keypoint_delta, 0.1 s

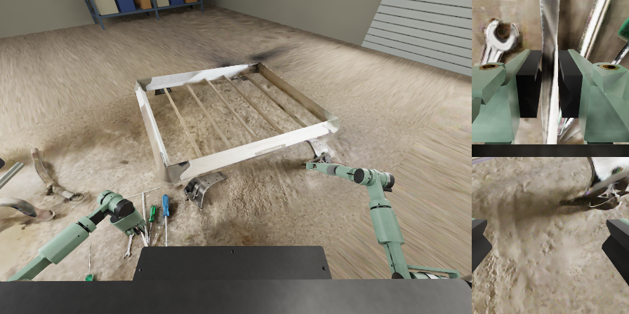R 419 744 622, -2 69 72, 100 5 -1, 75. L -455 927 353, -3 100 4, 79 0 61, 12. Base. Camera 957, 1 74 67, 100 -1 0

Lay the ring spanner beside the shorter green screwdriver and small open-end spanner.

R500500500500500500500500500 L502495500491500493509500507 B500500500
